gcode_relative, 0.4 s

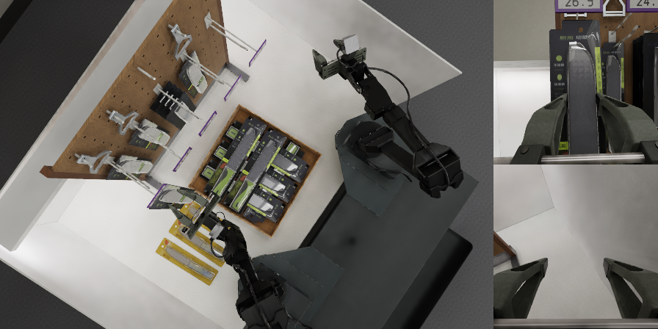R 288 -433 272, 75 -35 -56, -48 -87 -9, 69. L 388 204 352, 93 -2 37, -2 -100 0, 38. Camera 251 54 1436, 3 -4 -100, -82 -57 0

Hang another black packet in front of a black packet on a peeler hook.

T1 G91 G1 X0.0 Y0.0 Z0.0 A0.0 B0.0 C0.0 S68.6
T2 G91 G1 X9.6 Y-0.4 Z17.0 A-0.2 B-1.6 C-0.1 S0.0
